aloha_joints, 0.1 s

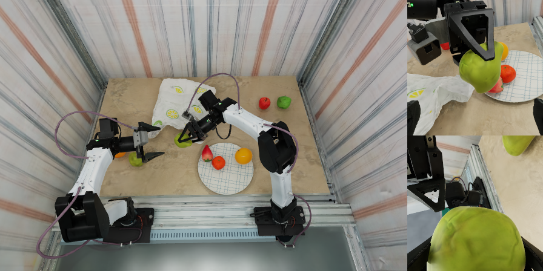R joints 36 115 94 -49 -66 9, 256 74 192, -43 81 -39, 37 -23 -90, 64. L joints 6 66 44 -38 74 71, 240 167 222, 24 -94 -25, -96 -19 -21, 94. Camera -169 -7 965, 50 0 -87, -1 -100 -1
[0.097, 1.157, 0.771, -0.656, 1.293, 1.244, 0.98, 0.635, 2.012, 1.644, -0.861, -1.149, 0.150, 0.67]

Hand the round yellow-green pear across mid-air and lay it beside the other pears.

[0.097, 1.157, 0.771, -0.656, 1.293, 1.244, 1.00, 0.636, 2.010, 1.637, -0.862, -1.143, 0.148, 0.55]
